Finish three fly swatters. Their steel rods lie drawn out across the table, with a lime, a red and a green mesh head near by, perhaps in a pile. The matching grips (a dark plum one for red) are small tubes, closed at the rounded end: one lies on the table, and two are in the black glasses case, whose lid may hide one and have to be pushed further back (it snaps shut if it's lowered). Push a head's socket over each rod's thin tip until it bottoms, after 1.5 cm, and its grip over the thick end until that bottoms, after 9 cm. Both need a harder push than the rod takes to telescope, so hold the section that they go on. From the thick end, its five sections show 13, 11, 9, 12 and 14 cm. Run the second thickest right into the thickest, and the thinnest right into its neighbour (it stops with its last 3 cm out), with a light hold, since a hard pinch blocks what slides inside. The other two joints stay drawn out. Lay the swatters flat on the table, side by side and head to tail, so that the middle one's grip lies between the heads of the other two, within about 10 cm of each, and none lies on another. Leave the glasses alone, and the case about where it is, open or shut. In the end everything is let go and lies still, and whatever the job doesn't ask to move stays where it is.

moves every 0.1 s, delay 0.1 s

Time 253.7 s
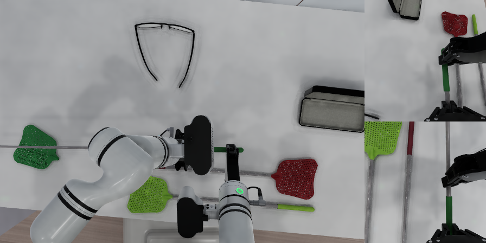C593 R522696225506590544501456590012e569620183 L500697224532594489499489401009e440607193

R486498500501497503500 L509497498
R486498500501498504500 L509497499
R486498500501498504500 L510497499
R486498500500498504500 L510497499
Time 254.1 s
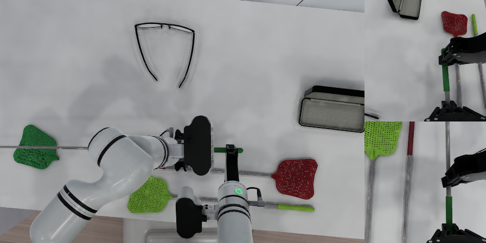C593 R522696225507589544500456590012e568619184 L500697224531594489499489401009e440607193

R486498500500498504500 L509497499
R486498500500498504500 L509497499
R486498500500498504500 L509497499
R486498500501498504500 L510497499
R487498500501498504500 L509497499500500497518
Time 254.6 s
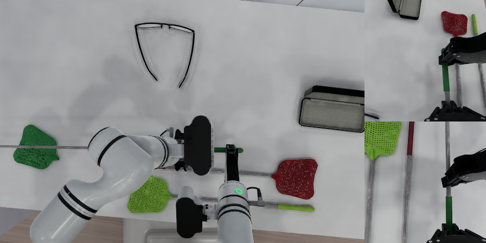C593 R522696225507590544501456590012e569619184 L500697224531594489499489401009e440607193

R488498500500498504500 L509497499500500497518
R493499500500498503500 L508498499500500498514
R506500500
R509500499 L498501499
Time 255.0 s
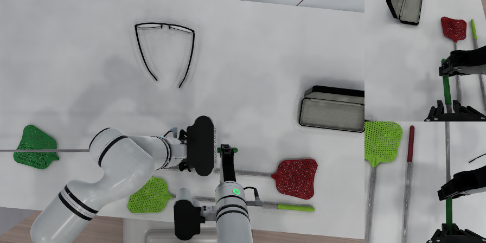C593 R519695225502590544500456590012e570619184 L503696224534593489499489401025e440607193

R510500499 L495501500
R517500499 L490501500
R523500499 L485501502
R533501499 L480502502
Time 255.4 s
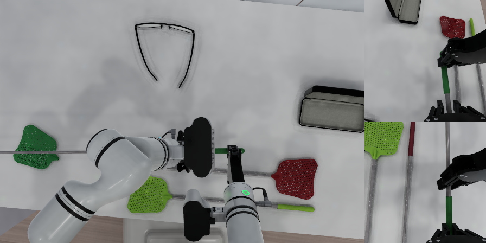C593 R524695225502590544500456590012e575618183 L501696224534593489498489401025e438608193

R538501499 L477502502
R540501499 L478502501
R537501498 L481501502
R526501498 L487501501
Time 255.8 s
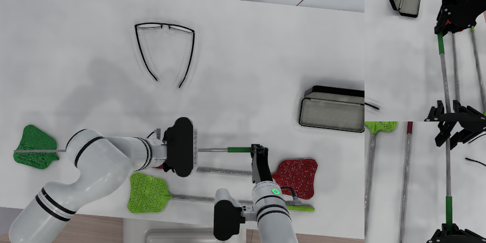C593 R538695225502589545500455589012e587615178 L493697224534593489499489401025e433609192

R517501498 L492501501
R506500499 L496500500
R503500499 L497500500
hold
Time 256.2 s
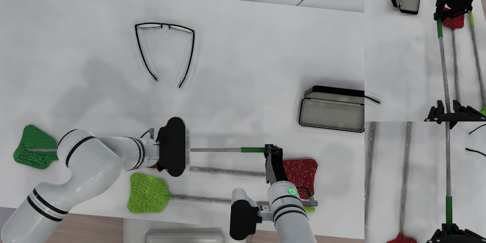C593 R544696225502590544500455590012e592613176 L491697224534593489499489401025e430609191

hold
hold
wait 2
L499500501499499500475
L499501501500498500475
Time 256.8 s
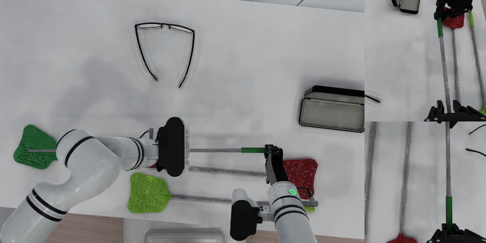C593 R544696225502590544500456590012e593613175 L490697224534593489499489401020e430609191

L500500502500499500486
L501500501500500500494
L501500501500499500494
L501500500500499500494
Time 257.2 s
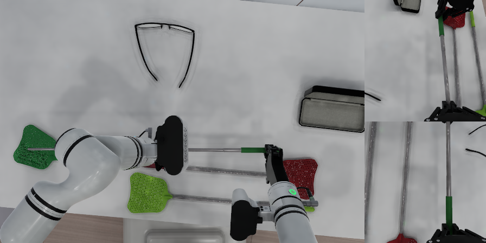C593 R544696225502590544500456590012e593613175 L490697224534594489500489401007e430609191

hold
hold
hold
R496500500
R492500500
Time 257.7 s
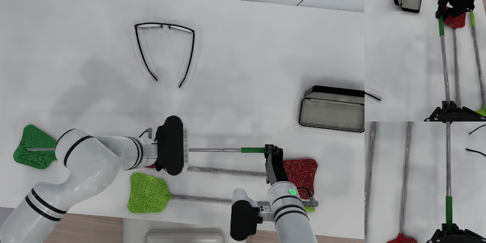C593 R544696225502590544500456590012e592613176 L490697224534594489500489401007e430609191

R482500501
R475500501
R470500501
R469501501
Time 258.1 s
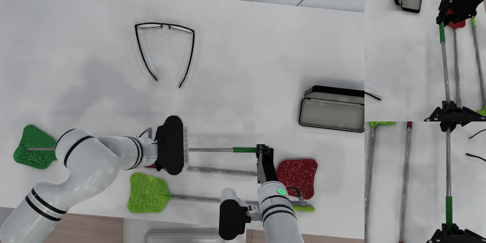C593 R538696225503590544501456590012e587615178 L490697224534594489500489401007e430609191

R468500501
R469500500
R479500500
R481500500
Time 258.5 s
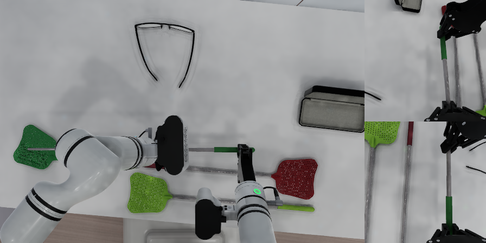C593 R528696225503590545500455590012e577618182 L490697224534594489501489401007e430609191

R482500500
R480500500
R487500500
R489500500
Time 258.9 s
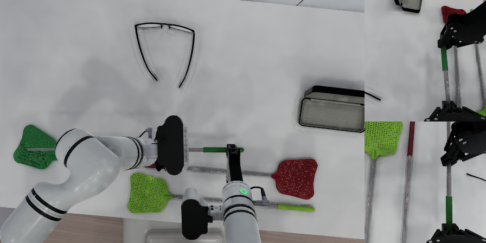C593 R522696225503590544500456590012e572619183 L490697224534594489501489401007e430609191

R490500500
R489499500
R491500500
R491500500
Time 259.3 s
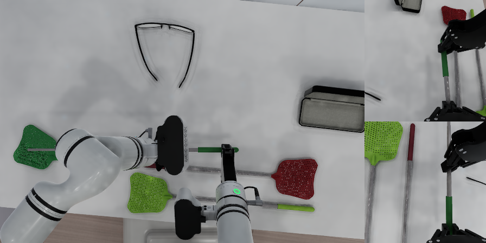C593 R519696225503590544500456590012e569619184 L490697224534594489501489401007e430609191

R491500500e492496506
R492500500e494495506
R492499500
R493499500
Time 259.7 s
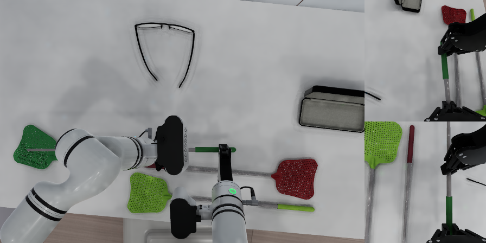C593 R518696225504590544500456590012e567618185 L490697224534594489501489401007e430609191

R493499499
R493500499
R493500499
R493499500
R494499500
R494499500
R494500500
R494500500500499501490 L501499500500500499540
R494499500 L501499500500500499540
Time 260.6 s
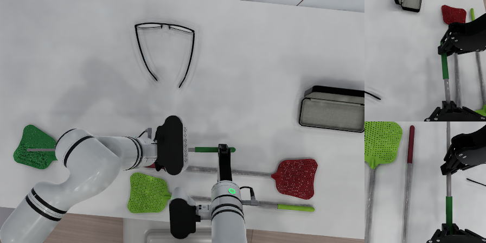C593 R517696225504590544500456590012e566618186 L490697224534594489501488401010e430609191

R497499500 L500500500500500500533
R503500500 L497502500500500501513
R503500500 L497501500
R502500500 L498501500
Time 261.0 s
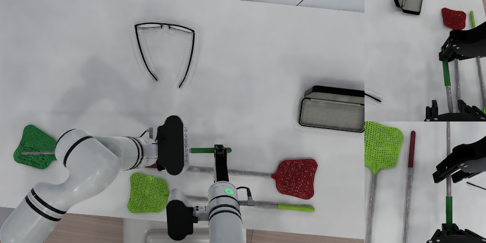C593 R515696225502590544500456590012e566618186 L490697224535593490501489401045e430609191

hold
hold
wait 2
R504501500 L499501500
R507502500499500501490 L498502500
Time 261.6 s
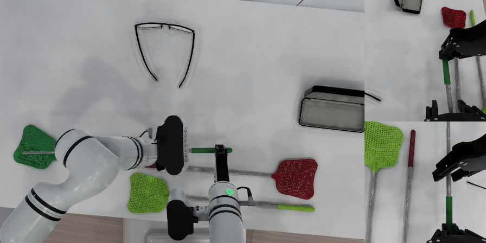C593 R516696225502590544500456590012e567618186 L490697224534593490501489401045e430609191

R515504500497500501490 L496503500500500501500
R522506500496500501490 L495504500
R532508500494501502490 L493506501500500502500
R538510499493501502490 L491508501
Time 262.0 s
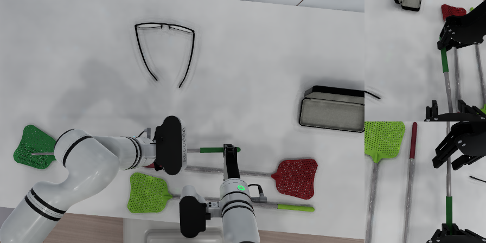C593 R522698225501592540500460592012e573617184 L488698224533594489501489401045e430609191

R545512500492501502490 L491507501501501502500
R546513500491501503490 L491507500500500502500
R549512501491502502490 L491506501500500502500
R547512500491502502490e526491484 L490505501500500502500
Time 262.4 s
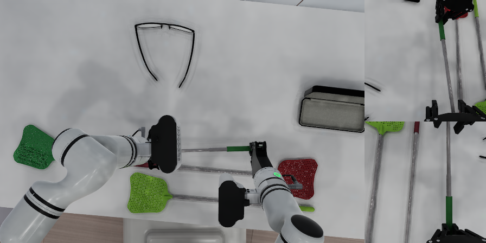C593 R539703225498596528499472596012e587612180 L484701224530595490500489401045e429610191

R546512499492502503490e522493484 L490504501501500502500
R547513498491502503490 L489504502501500503500
R547512499491502503490 L490502504
R545510501492502503490 L490501504500500502500
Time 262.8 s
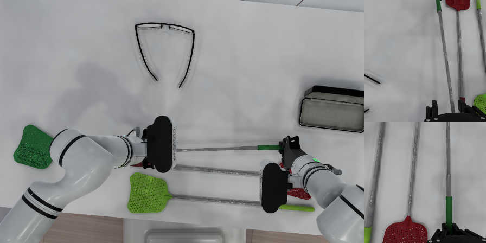C593 R558708225495599516500484599012e595608176 L480703224527596490500489401045e429610191

R541510499492502503490 L490500504500500503500
R538510499493502503490 L492499504
R529507500494501503490 L493499504
R522506500495501502490 L494499503500500501500
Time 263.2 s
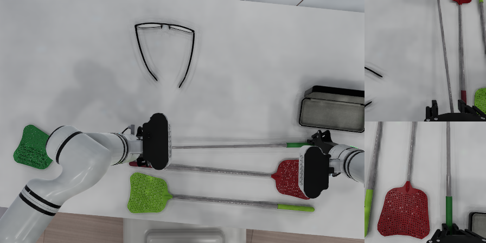C593 R576712226493600505500495600012e596607176 L476703226524597490500489401045e429609191

R510504501497501502490 L497499502
R506503501 L499499502
hold
hold
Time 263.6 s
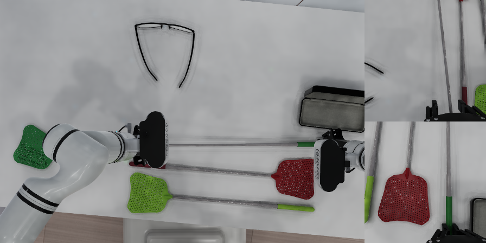C593 R582714226492600501501499600012e594607178 L475704226523597490500489401045e429609191

R497499501
R498499501
hold
hold
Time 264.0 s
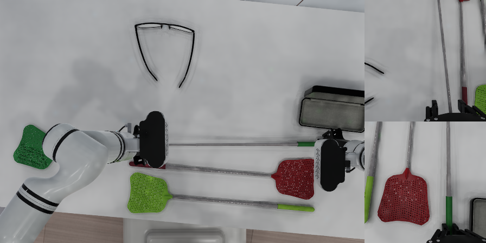C593 R581714226491600501501499600012e594607178 L475703226523597490500489401045e429609191

hold
hold
L500499500500499501460
L500499499501499501460
L500500499501500500467
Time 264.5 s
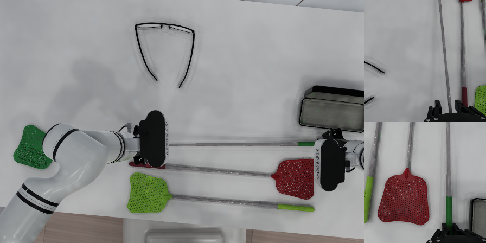C593 R581714226491600501501499600012e594607178 L475703226523597490501489401024e429609191

L499501499500500500486
hold
hold
hold
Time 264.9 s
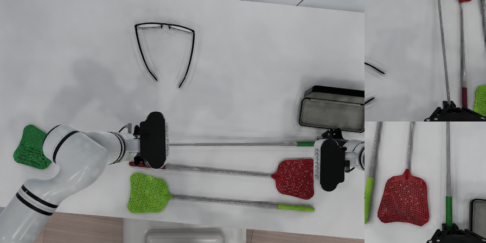C593 R581714226491600501501499600011e594607178 L475703226523597490501490401004e428609191

hold
hold
hold
R500501500499500500518
R500501500499500500518
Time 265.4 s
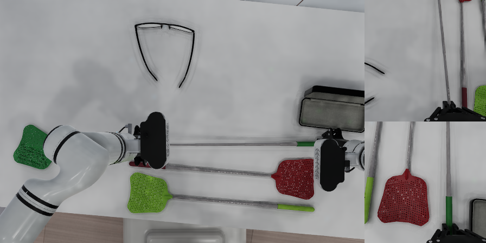C593 R581714226491600501501500600013e594607178 L475703226523597490501490401004e428609191

R499500500500500500514
hold
hold
R502500499
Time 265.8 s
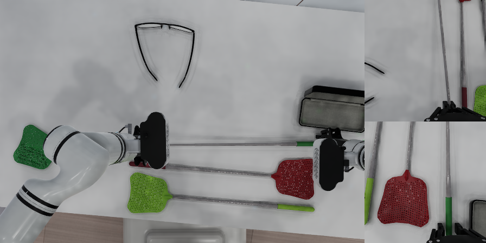C593 R580714226491600500501500600028e594607178 L475703226523597490501490401004e428609191

hold
R501497500
R501493500
R496487500
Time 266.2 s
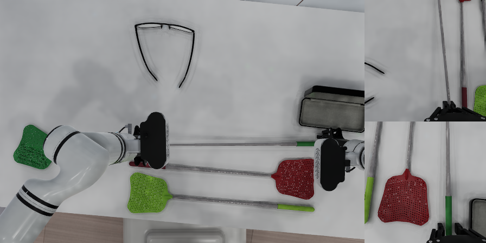C593 R581713226491600500501500600028e594607178 L475703226523597490501490401004e428609191

R491482500501500500500
R475484500504500501500
R464489500506500501500
R453493499507499501500
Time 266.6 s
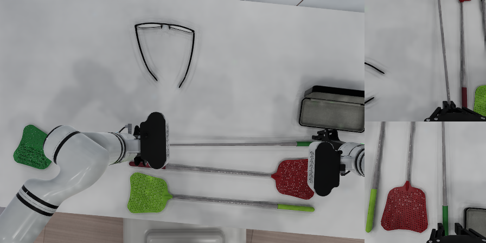C593 R573707226490599504502496600028e597604177 L475703226523597490501490401004e428609191

R451493501508500500500
R447494501509499501500
R445494501509499502500
R444493501508499502500
